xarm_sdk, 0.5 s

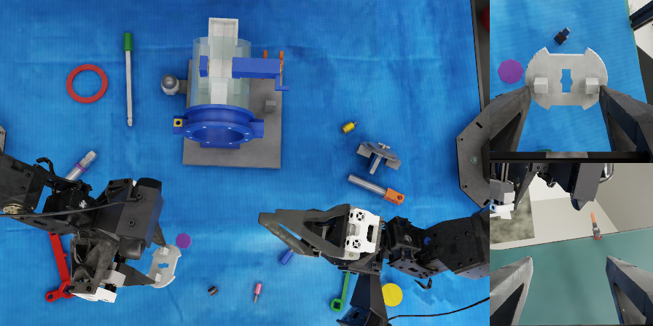R -115 -52 238, 17 95 25, -2 -25 97, 50. L -163 105 141, -34 -56 -76, -94 19 28, 45. Camera -168 -2 809, 21 -2 -98, 1 -100 2
right.set_servo_cartesian([-114.9, -52.3, 237.6, 75.7, -1.1, 170.3])
right.set_gripper_position(759)
left.set_servo_cartesian([-162.7, 105.4, 141.0, 159.4, -36.0, -89.0])
left.set_gripper_position(675)

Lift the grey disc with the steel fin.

right.set_servo_cartesian([-115.0, -52.3, 237.6, 75.7, -1.1, 170.3])
right.set_gripper_position(746)
left.set_servo_cartesian([-140.2, 152.8, 107.1, 164.3, -22.2, -91.4])
left.set_gripper_position(0)
